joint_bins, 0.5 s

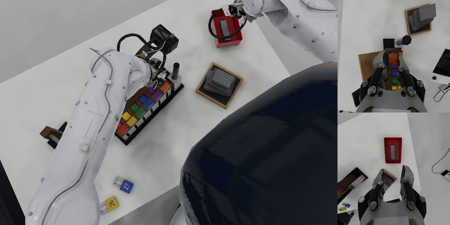R joints -27 -54 59 -82 -53 42 84, 529 -348 207, 32 -13 -94, -40 -92 -1, 42. L joints -20 -85 29 -53 -2 -29 -33, 508 -59 186, 7 -47 -88, -97 -24 5, 22. Camera 260 71 1023, 16 -10 -98, -54 -84 0

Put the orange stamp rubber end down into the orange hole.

128 128 128 128 128 128 128 100 127 143 132 98 147 153 152 38
